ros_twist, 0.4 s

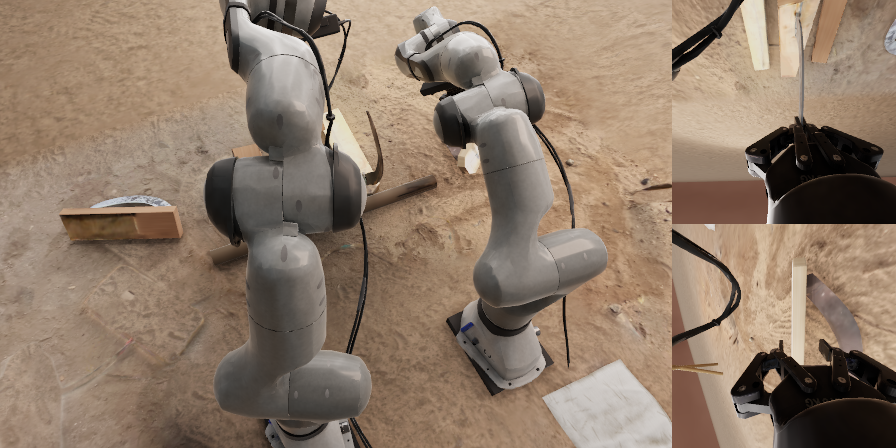R 558 -551 91, -62 -27 -74, 61 42 -67, 64. L 733 -41 439, 49 -2 -87, 4 100 1, 4. Camera -182 255 1132, 47 -22 -86, -42 -91 0

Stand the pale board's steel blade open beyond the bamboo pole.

right_twist: {linear: {x: 0.000, y: 0.000, z: 0.000}, angular: {x: 0.00, y: 0.00, z: 0.00}}
right_gripper: {position: 0.064}
left_twist: {linear: {x: 0.002, y: -0.001, z: -0.002}, angular: {x: -0.01, y: 0.00, z: -0.01}}
left_gripper: {position: 0.000}
